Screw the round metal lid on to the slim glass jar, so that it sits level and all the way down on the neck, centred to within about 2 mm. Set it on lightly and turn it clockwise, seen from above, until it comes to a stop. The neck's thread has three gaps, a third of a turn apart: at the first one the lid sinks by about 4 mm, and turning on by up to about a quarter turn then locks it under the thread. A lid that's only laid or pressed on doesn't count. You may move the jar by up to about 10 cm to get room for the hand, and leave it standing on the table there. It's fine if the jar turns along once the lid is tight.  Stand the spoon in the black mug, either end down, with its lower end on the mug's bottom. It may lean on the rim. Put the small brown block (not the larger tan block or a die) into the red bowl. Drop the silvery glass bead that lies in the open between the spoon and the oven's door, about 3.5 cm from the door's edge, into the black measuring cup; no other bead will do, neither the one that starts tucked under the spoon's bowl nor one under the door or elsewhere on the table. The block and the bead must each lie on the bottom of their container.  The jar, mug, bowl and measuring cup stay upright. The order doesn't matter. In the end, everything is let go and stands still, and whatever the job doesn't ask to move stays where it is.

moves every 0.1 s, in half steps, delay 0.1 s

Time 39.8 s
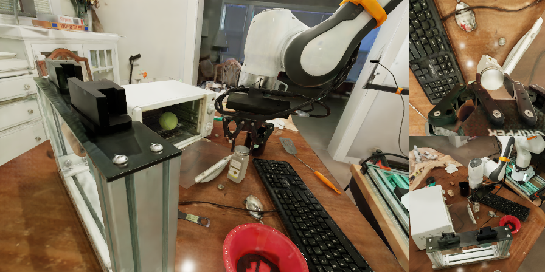C527 R537576375500600500403500523044e626437353

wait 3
R498506499
R498510499
R498510499500534500490
R500510500500570500490
R499510502501598498490
R499510502501612498490
R500510500501618498490
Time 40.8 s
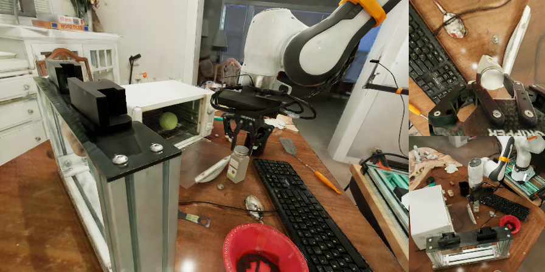C527 R536576375500600499415500552044e626437353

R501510498501620498490
R501510498502622497490
R503510499502622497490
R503500499502586497490
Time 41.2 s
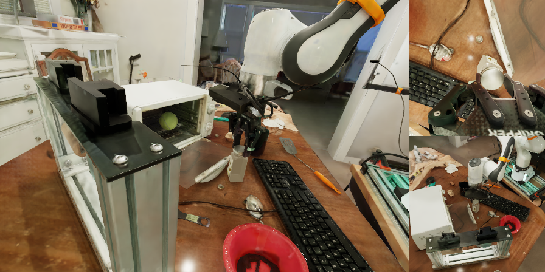C527 R536576375500600499459501591044e625437352

R503490499501552498490
R503474499501526498490
R502456501501516498490
R500456500503510499490
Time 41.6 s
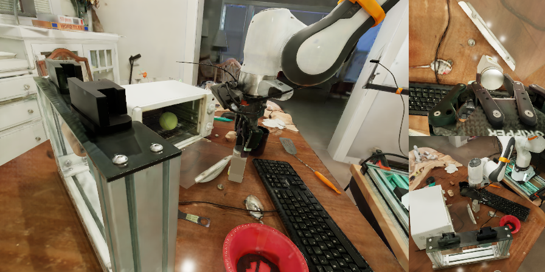C527 R536576375501600499484501599044e625437351

R500460500502508501490
R501468498502506501490
R504476501502506501490
R503480502
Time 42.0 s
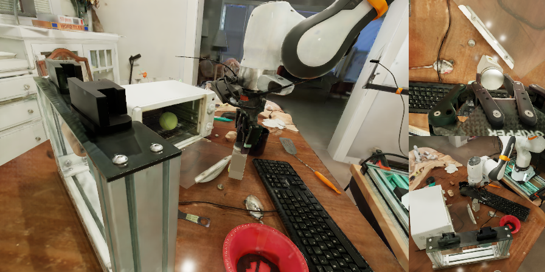C527 R536573375501600499486501599044e627436351

R503480502
R503482499
R504486498
R504492498
